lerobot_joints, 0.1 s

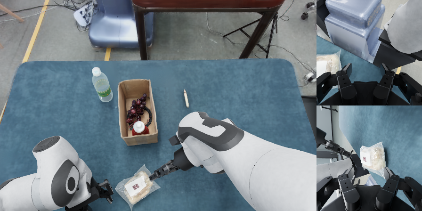R joints 0 13 13 -147 59 119 -111, 300 -11 95, -41 71 -57, 29 -50 -82, 68. L joints -25 -9 24 -169 -17 130 118, 191 189 77, -48 -28 -83, -51 86 0, 64. Camera 250 -13 864, 39 1 -92, 4 -100 0
{"right_j1.pos": 0.3, "right_j2.pos": 12.7, "right_j3.pos": 12.7, "right_j4.pos": -147.0, "right_j5.pos": 59.3, "right_j6.pos": 118.9, "right_j7.pos": -111.4, "right_grip.pos": 80, "left_j1.pos": -24.8, "left_j2.pos": -9.4, "left_j3.pos": 24.3, "left_j4.pos": -169.2, "left_j5.pos": -17.3, "left_j6.pos": 129.9, "left_j7.pos": 117.5, "left_grip.pos": 75}

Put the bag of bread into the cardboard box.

{"right_j1.pos": 0.8, "right_j2.pos": 14.7, "right_j3.pos": 12.9, "right_j4.pos": -146.0, "right_j5.pos": 59.3, "right_j6.pos": 119.6, "right_j7.pos": -112.1, "right_grip.pos": 80, "left_j1.pos": -25.8, "left_j2.pos": -7.4, "left_j3.pos": 24.4, "left_j4.pos": -169.1, "left_j5.pos": -20.0, "left_j6.pos": 131.6, "left_j7.pos": 118.7, "left_grip.pos": 75}
